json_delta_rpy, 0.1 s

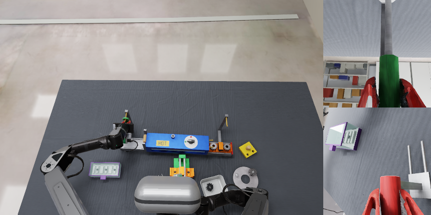R 230 10 102, 46 71 -53, 23 -68 -70, 18. L 562 215 175, 71 -5 -70, 8 100 1, 18. Camera 62 -3 1261, 48 2 -88, -1 -100 -2

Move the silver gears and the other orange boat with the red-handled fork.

{"right": {"grip": 0.00}, "left": {"position": {"x": -0.1, "y": -0.2, "z": -1.6}, "grip": 0.00}}
